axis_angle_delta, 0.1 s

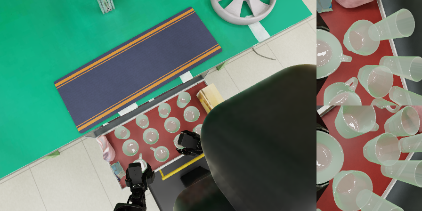R 126 -2 -179, 41 40 -82, 71 -71 0, 73. L 115 228 -172, 54 -19 -82, -33 -94 0, 72. Camera 156 105 828, 17 -9 -98, -47 -89 0

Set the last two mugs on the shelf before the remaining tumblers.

right position: 0.0 0.2 -1.0; rotation: -0.07 -0.21 0.98 0.2; gripper: 6.1
left position: 0.0 -0.2 -1.3; rotation: -0.66 0.44 -0.60 0.2; gripper: 6.1
